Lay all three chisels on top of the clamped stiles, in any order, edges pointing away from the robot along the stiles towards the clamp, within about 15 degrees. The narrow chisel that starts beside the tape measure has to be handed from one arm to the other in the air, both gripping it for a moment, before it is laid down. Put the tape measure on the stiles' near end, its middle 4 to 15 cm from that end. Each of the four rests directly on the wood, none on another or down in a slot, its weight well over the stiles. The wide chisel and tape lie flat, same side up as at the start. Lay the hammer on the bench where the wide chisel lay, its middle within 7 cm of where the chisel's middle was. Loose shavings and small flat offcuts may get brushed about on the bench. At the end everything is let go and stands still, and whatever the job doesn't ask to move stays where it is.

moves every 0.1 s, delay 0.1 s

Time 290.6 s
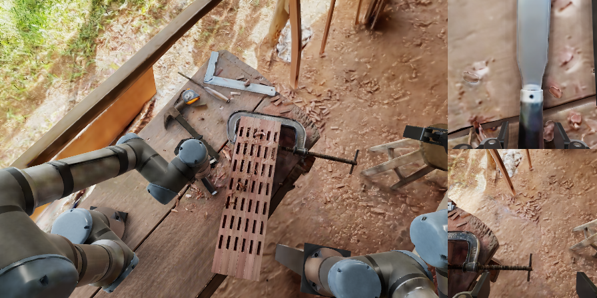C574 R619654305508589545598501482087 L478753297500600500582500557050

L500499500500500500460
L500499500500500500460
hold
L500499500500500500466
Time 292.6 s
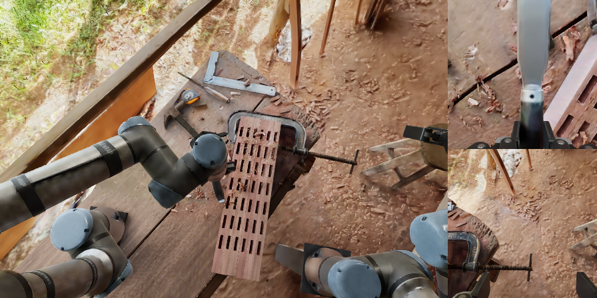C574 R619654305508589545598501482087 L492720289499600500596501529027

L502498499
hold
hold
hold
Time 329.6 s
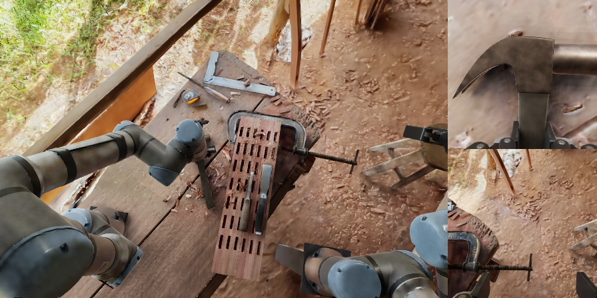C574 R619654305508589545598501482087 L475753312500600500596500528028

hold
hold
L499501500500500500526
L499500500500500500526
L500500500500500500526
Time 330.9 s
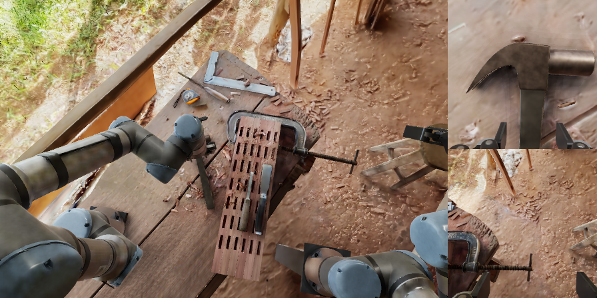C574 R619654305508589545598501482087 L475744313500600500595501530054

L500490503
L500494502
L500497502
L500498501
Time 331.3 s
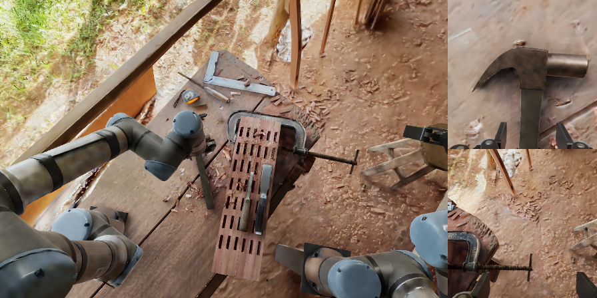C574 R619654305508589545598501482087 L475742314500600500595501530054

hold
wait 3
L501499514500496500500
L501494550500487500500
L497490599500475500500
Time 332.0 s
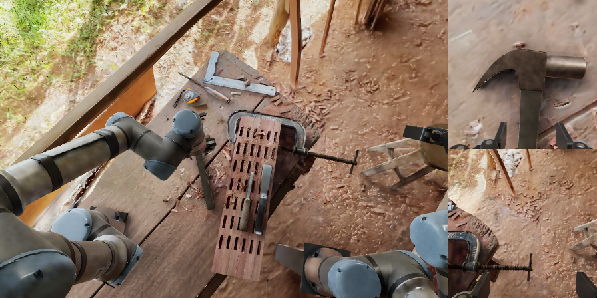C574 R619654305508589545598501482087 L475741316500600500595500532054

L486489646500464500500
L485491627500469500500
L471494643500464500500
L475497604500474500500
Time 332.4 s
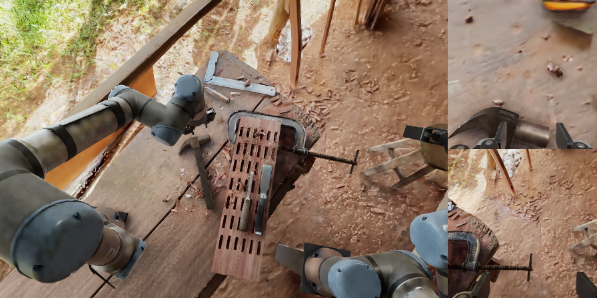C574 R619654305508589545598501482087 L474738346500600500583500556054

L466499608500473500500
L468501591499477500500
L474502567499483500500
L482502543499489500500
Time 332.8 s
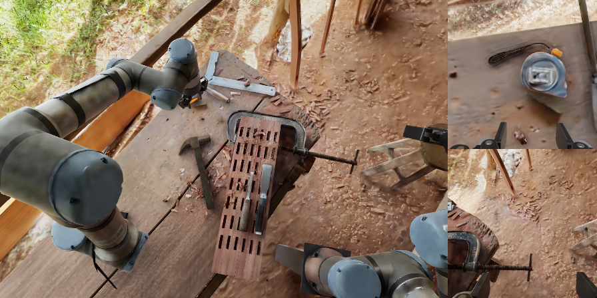C574 R619654305508589545598501482087 L467738371500600500569500572054

L490502523500494500500
L495502511500497500500
L498502505
L499501501
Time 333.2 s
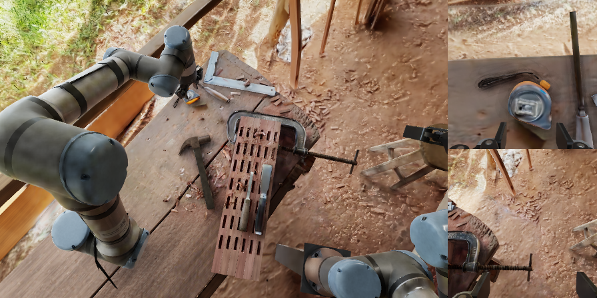C574 R619654305508589545598501482087 L465738377500600500565500576054

L500501499
L501500498
L501500498
L501500498
L501500498
L501500498
hold
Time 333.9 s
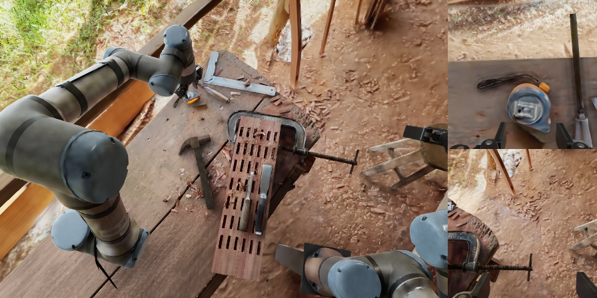C574 R619654305508589545598501482087 L465739377500600500565500576054

hold
hold
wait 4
L498504502500500500528
L497507503500500500528
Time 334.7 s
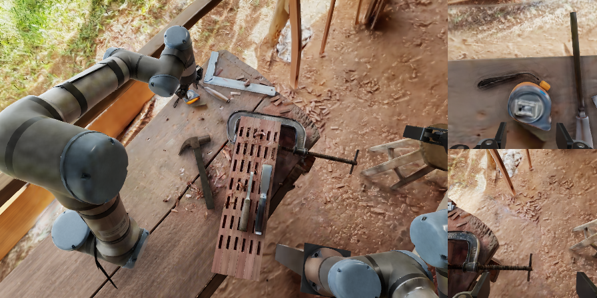C574 R619654305508589545598501482087 L465738377500600500565500576054

L496511504500501500528
L496511503499500500527
L495512503499501500512
L495513504
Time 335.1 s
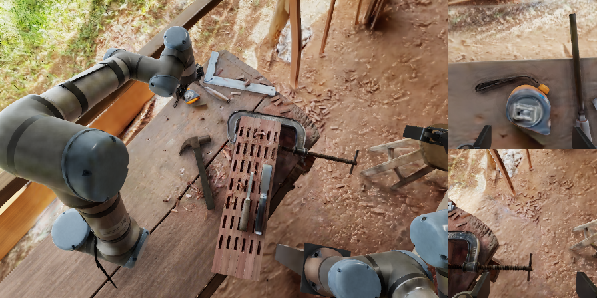C574 R619654305508589545598501482087 L464740378500600500566500576082

L494514504
L496512503
L496513503
L497513502
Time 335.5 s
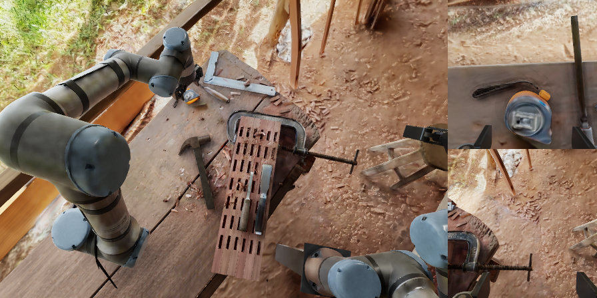C574 R619654305508589545598501482087 L463743379500600500566500575082

L497513502
L498513501
L498511501
L499509500
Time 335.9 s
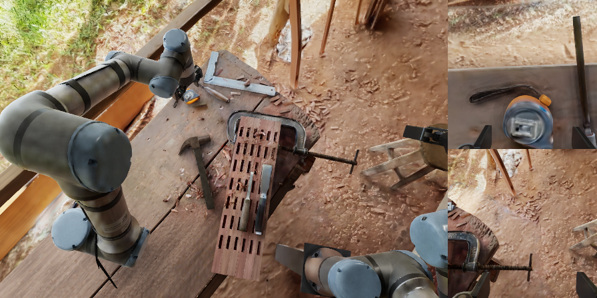C574 R619654305508589545598501482087 L463745380500600500566500575082

L499508500
L499507500
L499506499
L499506499
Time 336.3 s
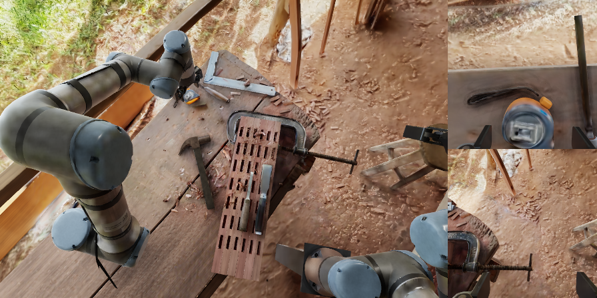C574 R619654305508589545598501482087 L463746380500600500566500575082

L499506499
L499506499
L499507500
L500507500
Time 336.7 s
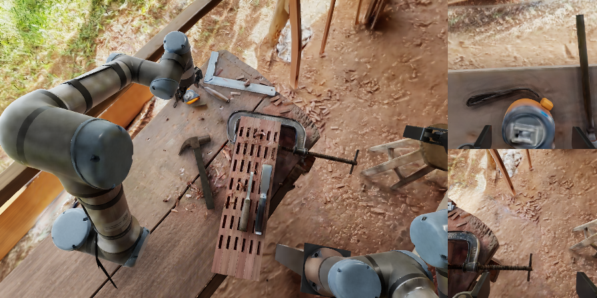C574 R619654305508589545598501482087 L462747380500600500566500575082

L500507500
L500507499
L500507499
L500507499
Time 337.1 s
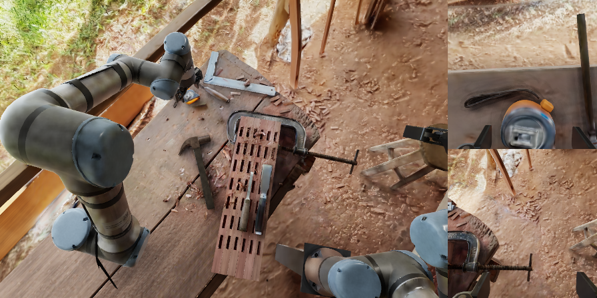C574 R619654305508589545598501482087 L462749380500600500566500575082

L500507499
L500507499
L500507499
L499507499
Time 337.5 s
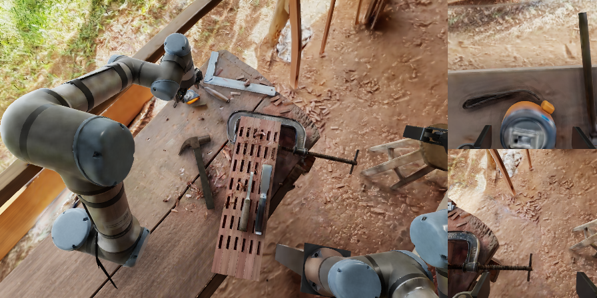C574 R619654305508589545598501482087 L462750380500600500566500575082

L500506499
L500506499
L500506499
L500506499
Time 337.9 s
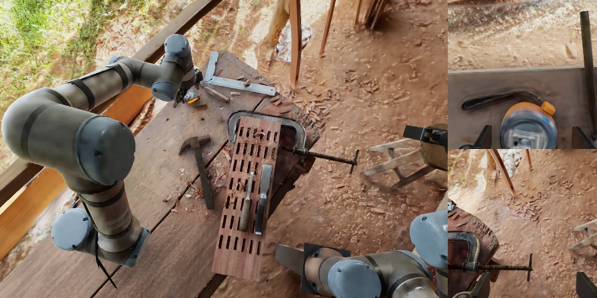C574 R619654305508589545598501482087 L462751380500600500566500575082

L500506499
L500505499
L500504499
L500503499
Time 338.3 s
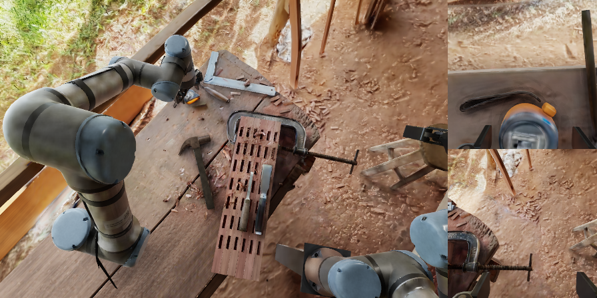C574 R619654305508589545598501482087 L462751380500600500566500575082

L500503499
L500502499
hold
hold
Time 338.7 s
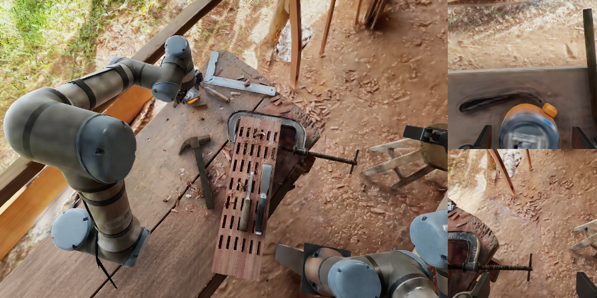C574 R619654305508589545598501482087 L462752380500600500566500575082

hold
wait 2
L499500500500500500460
L499500500500500500460
L499500500500500500460
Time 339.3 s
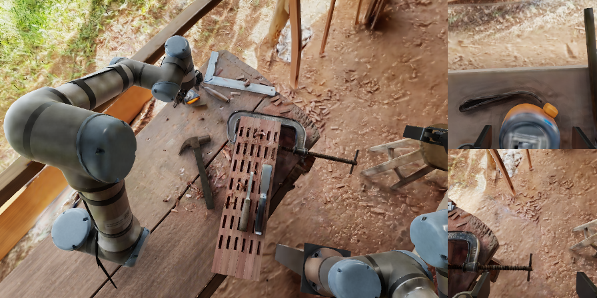C574 R619654305508589545598501482087 L462752379500600500566500575081

L500499500
L500499501500500500460
L500499501500500500460
L500494501500500500460
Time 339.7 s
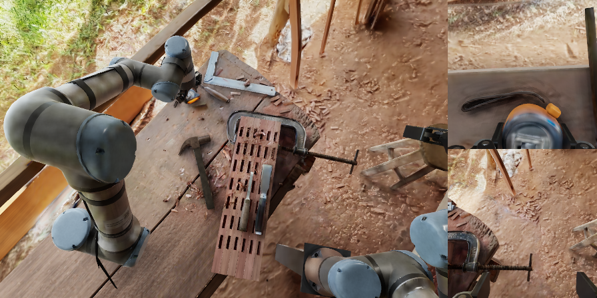C574 R619654305508589545598501482087 L462752379500600499566500575058

L500489501500500500460
L500479501
L500470502
L505458488501503500490
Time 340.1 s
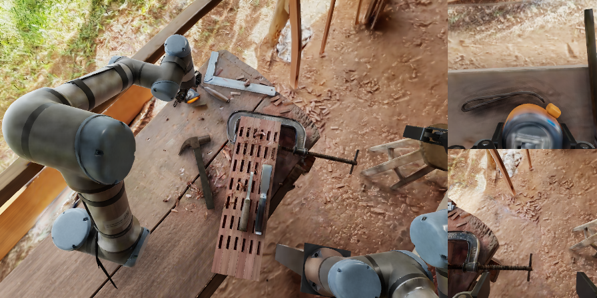C574 R619654305508589545598501482087 L462749379500600499566501575058

L510448475501506500490
L515440463501508500490
L518437454501510500490
L515451462500508500490
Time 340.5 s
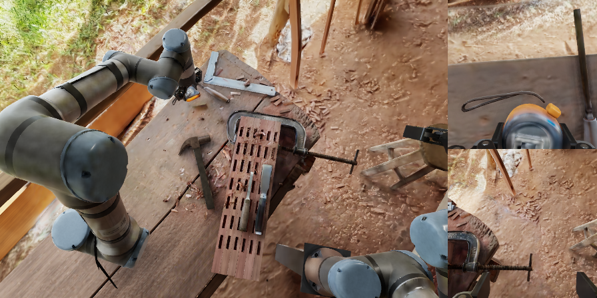C574 R619654305508589545598501482087 L464737373500600500569500572058

L510466473500506500490
L506481484500503500490
L503490492
L502495496
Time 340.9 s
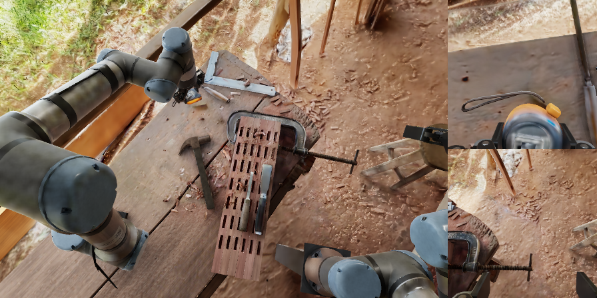C574 R619654305508589545598501482087 L466729367500600500573500569058

L501498498
L501499499
hold
hold
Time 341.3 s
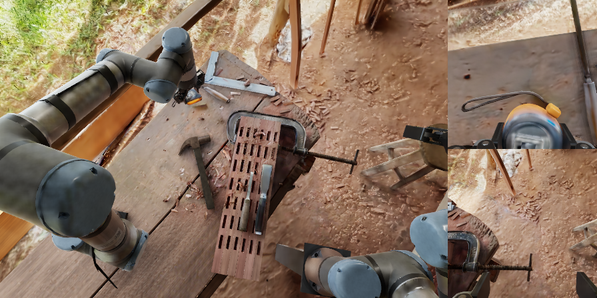C574 R619654305508589545598501482087 L467728366500600500573500569058

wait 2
L505500497
L517499487500501500490
L537497470500503500490
L559495449500504500490
L579492425500506500490
L593490399500507500490
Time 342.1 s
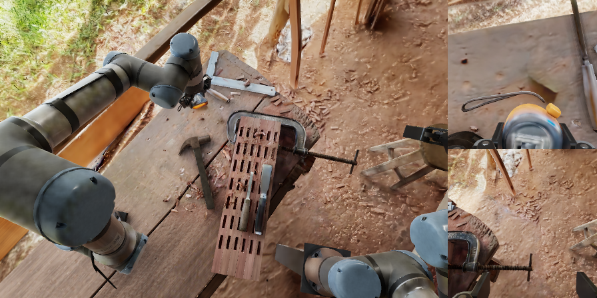C574 R619654305508589545598501482087 L477728358500600500574500567058

L575492415500506500490
L579491397500507500490
L579491378500508500490
L562492399500506500490
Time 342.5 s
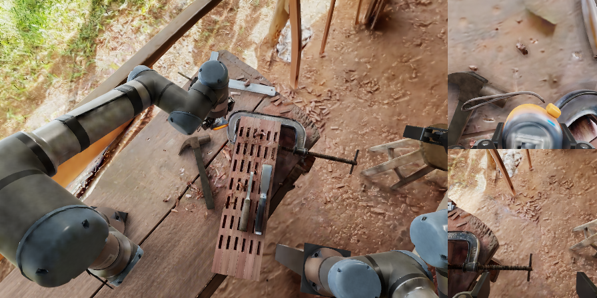C574 R619654305508589545598501482087 L496725334500600500578500563058

L562491378500507500490
L543494408500505500490
L544493385500507500490
L540492364500508500490
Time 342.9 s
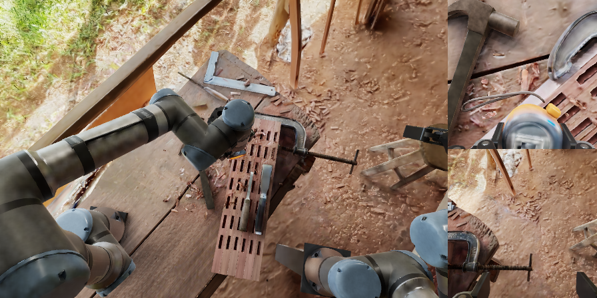C574 R619654305508589545598501482087 L511723303500600500582500558058

L530493387500506500490
L525492371500507500490
L516492364500507500490
L509494392500506500490
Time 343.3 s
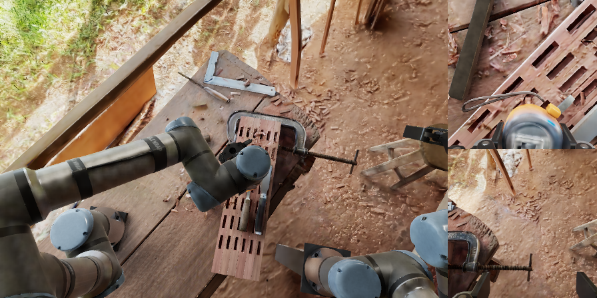C574 R619654305508589545598501482087 L517722276500600500585500553058

L502494386500506500490
L495494389500506500490
L490494391500506500490
L487495403500506500490
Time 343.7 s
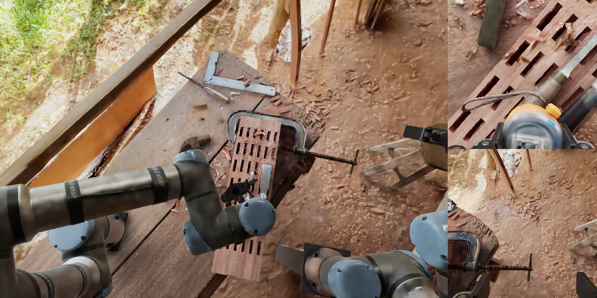C574 R619654305508589545598501482087 L516720245500600500587500548058

L487496426500505500490
L490498451500503500490
L494499472
L496499486
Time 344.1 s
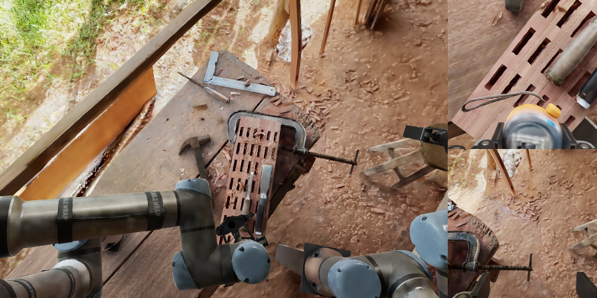C574 R619654305508589545598501482087 L513719232500600500589500546058

L498500493
L499500497
hold
hold
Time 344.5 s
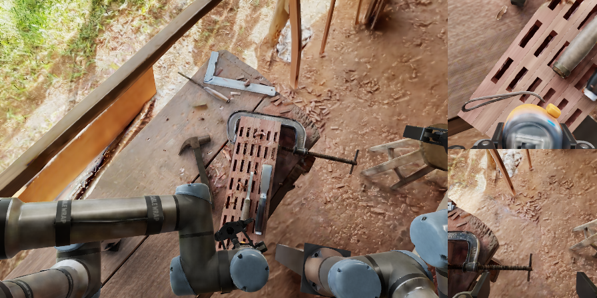C574 R619654305508589545598501482087 L513719230500600500589500546058

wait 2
L500504501
L500508501
L500511501
L501512501
L501514501
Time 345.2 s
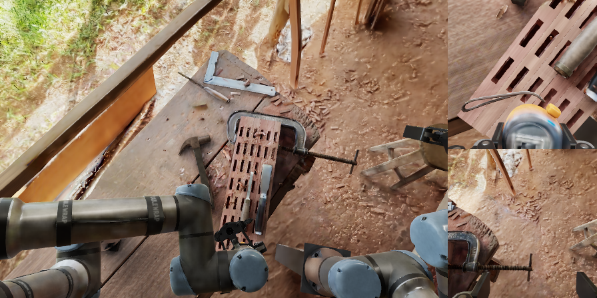C574 R619654305508589545598501482087 L513721230500600500589500546058

L501515501
L501515501
L501515501500499500490
L500514501
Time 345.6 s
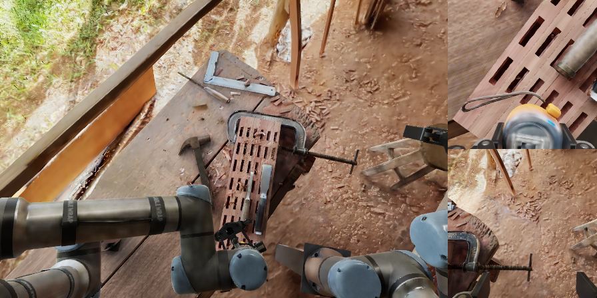C574 R619654305508589545598501482087 L513724230500600500589500546058

L500513501
L500512501
L500511501
L501510501
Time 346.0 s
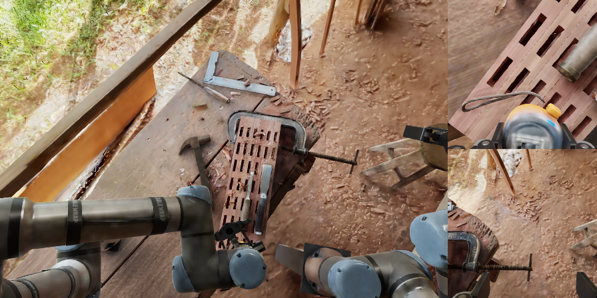C574 R619654305508589545598501482087 L513727230500600500589500546058

L501509501
L501508501
L501507501
L500507501
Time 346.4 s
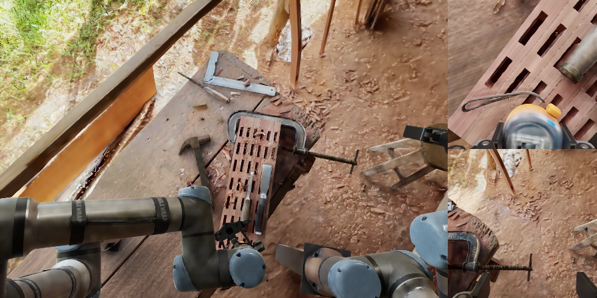C574 R619654305508589545598501482087 L513729230500600500589500546058

L500506501
L500506501
L500506501
L501506501
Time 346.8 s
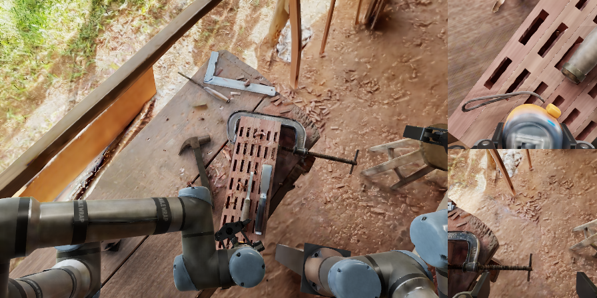C574 R619654305508589545598501482087 L513730230500600500589500546058

L501505501
L501505501500499500490
L501505501
L500505501
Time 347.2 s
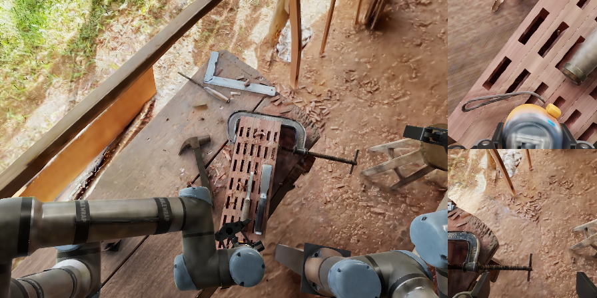C574 R619654305508589545598501482087 L513731230500600500589500546058

L500505501
L500505501
L500505501
L501504501
